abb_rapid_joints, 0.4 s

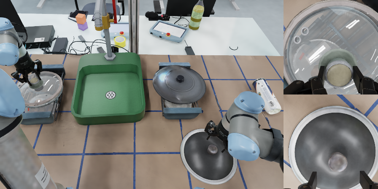R joints 68 -115 142 -118 -90 28, 302 -350 124, 0 -1 -100, -76 -65 1, 70. L joints -67 -113 -88 -68 91 -28, 633 502 160, -1 1 -100, 77 -64 -1, 46. Camera -11 -5 869, 62 -4 -79, -2 -100 3
T_ROB_R: MoveAbsJ [68.2,-115.3,141.8,-117.8,-90.3,28.1], vmax, fine, tool0;
T_ROB_R: g_MoveTo 69.8;
T_ROB_L: MoveAbsJ [-66.6,-113.2,-88.0,-68.3,90.8,-27.6], vmax, fine, tool0;
T_ROB_L: g_MoveTo 46.1;

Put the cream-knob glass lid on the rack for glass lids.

T_ROB_R: MoveAbsJ [65.0,-110.5,148.0,-129.3,-88.3,25.4], vmax, fine, tool0;
T_ROB_R: g_MoveTo 69.7;
T_ROB_L: MoveAbsJ [-66.6,-112.8,-87.4,-69.3,90.8,-27.6], vmax, fine, tool0;
T_ROB_L: g_MoveTo 75.3;
